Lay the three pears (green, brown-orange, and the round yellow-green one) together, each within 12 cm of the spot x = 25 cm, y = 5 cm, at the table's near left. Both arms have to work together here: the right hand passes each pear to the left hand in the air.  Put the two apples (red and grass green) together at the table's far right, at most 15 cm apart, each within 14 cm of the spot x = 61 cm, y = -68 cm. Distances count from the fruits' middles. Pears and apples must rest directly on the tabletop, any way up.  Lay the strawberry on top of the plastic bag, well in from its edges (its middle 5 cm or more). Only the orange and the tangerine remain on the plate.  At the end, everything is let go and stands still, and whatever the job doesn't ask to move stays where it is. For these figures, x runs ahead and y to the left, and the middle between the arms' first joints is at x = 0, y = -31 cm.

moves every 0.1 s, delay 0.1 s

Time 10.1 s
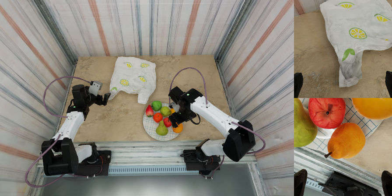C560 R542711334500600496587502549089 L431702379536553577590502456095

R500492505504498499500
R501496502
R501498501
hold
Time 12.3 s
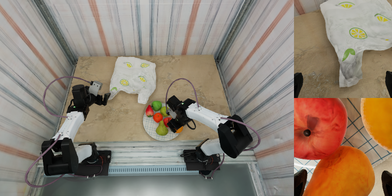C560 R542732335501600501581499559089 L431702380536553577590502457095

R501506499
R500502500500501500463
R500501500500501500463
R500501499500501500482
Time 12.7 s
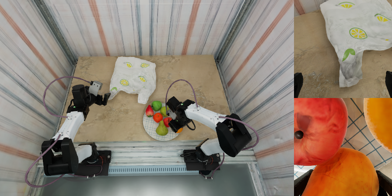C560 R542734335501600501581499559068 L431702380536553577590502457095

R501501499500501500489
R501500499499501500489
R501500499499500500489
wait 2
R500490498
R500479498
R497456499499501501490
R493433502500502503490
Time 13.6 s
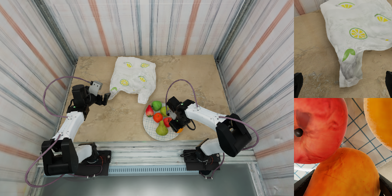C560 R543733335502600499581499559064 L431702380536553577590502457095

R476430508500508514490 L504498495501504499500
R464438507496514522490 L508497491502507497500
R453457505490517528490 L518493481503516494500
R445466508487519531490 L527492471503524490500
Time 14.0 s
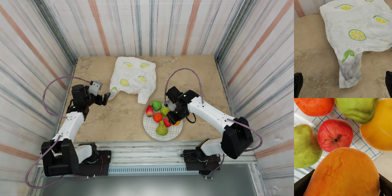C560 R534715340489599502584508554064 L432700379538551577589502455095

R437472512485518534490 L537492460503532488500
R430471518485518537490 L545495451501536486500
R424466524485516540490 L550497443500539484500
R420461528485514542490 L551498439499539483500
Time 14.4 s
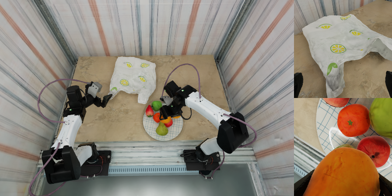C560 R519711342463592491586538535064 L439691372560538570575503434095

R418458530484511542490 L549498439499538483500
R417455531482508543490 L547496440498537483500
R417452530481503542490 L539499448497531485500
R417450528481499541490 L533502455495526487500
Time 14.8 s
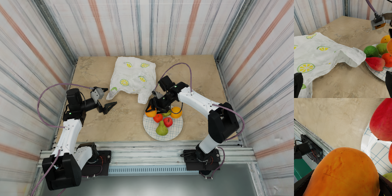C560 R499707350434573482572568513064 L452685360583525549550502414095

R430451523484496535490 L521508468494518490500
R442454515488494530490 L513509478493512493500
R462459508493494523490 L507511484493507495500
R477464503498495517490 L506512487492506496500
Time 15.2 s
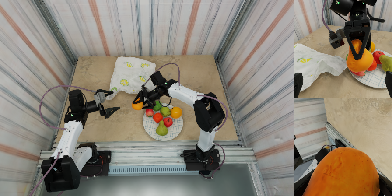C560 R480702357418550473552585497064 L457683353591519537537501407095

R486470501500496512490 L505513488492505496500
R489474501502496510490 L505513488491505496500
R490476501503497509490 L504512490492504497500
R490477502503497509490 L503508493494502498500
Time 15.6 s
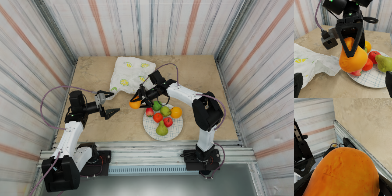C560 R478699357415544471547588494064 L458685352592518534534499406095

R491480501503497507490 L502506496495501498500
R494486500502498505490 L501505498495500499500
R498494500 L500502499
hold
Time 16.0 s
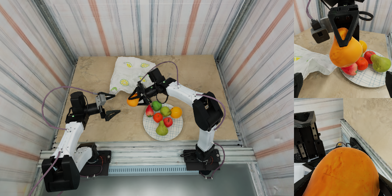C560 R475693358413538470541591498064 L459686350593518531533494406095

R501502500
R501503500
R501503500
R501503500
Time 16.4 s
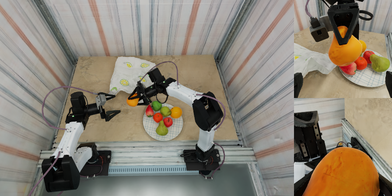C560 R475693358413538469540592498064 L459687350593518531533493406095

R501502500
R501503500 L500499501
R501503500 L500499501
R501502500 L500499501
R501502500 L499499502
R501502500 L505501503
R501502500 L510503505
R501502500 L523509511
R501502500 L532515517
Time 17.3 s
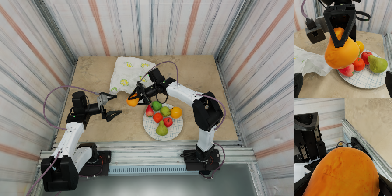C560 R475693358413538469540592498064 L462687349594518528530492405095

R501502500 L537516522502496501500
R501502500 L536510527504493500500
R501502500 L529502529506491499500
L525499528507491499500
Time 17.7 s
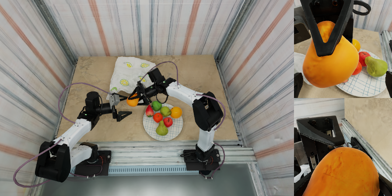C560 R475693358413538469540591498064 L475694351595521523526488404095

L513496522507492499500
L504492518507493498500
L498488515507493498500
L498490512506495498500
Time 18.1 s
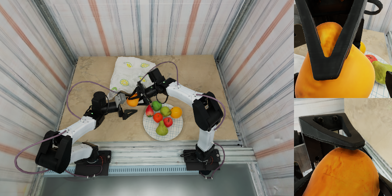C560 R475693358413538469541591498064 L480695355594521526529489405095

L499492510505496499500
L499492509505496499500
L499494508505497499500
L499495506503498499500
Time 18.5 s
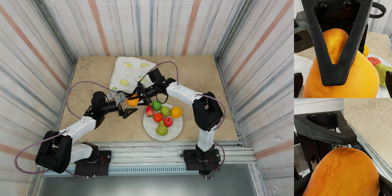C560 R475694358413538470541591498064 L480694356594519529531491405095

L500497503502499500460
L500499502501499500460
L500499501501500500475
L500499501501500500484
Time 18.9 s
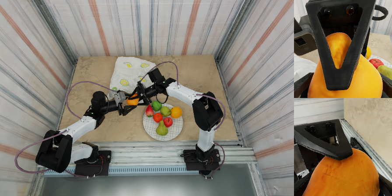C560 R475694358413538470541591498064 L480693357593518530532493406066

L500499501501500500485
L500499501501500500485
R500500499500499500532
R500500499500499500532
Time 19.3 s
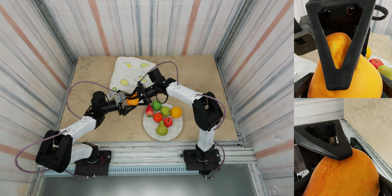C560 R475694358413538470541591498069 L480693357593518531532493406066

R500500499500499500520
hold
hold
hold
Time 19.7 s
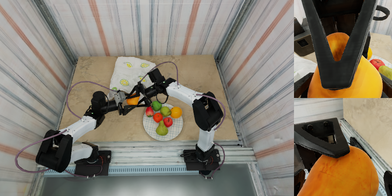C560 R476694358413539469541591497095 L480693358593518531533493406066

R508495504
R516492507
R530487508500500498500 L491498496
R542481512500501497500 L482496493
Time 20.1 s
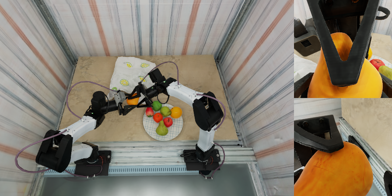C560 R478695358414540469543590497095 L480693358593518531533493406066

R545489498499501487500 L464497488498497502490
R544499482498500478500 L451498483497495504490
R541512467497501468500 L444508485494489508490
R540515463500502464500 L444522487488486512490
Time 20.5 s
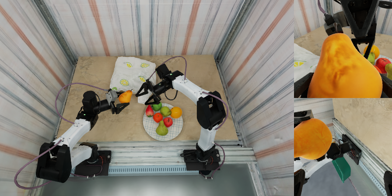C560 R490694359419550469554584495095 L467688359589518542543498410066

R538514463504503463500 L445533491481483515490
R537517462506502462500 L444534494479481517490
R539523462507504460500 L443533495478480519490
R543529465507506458500 L441535495477480520490
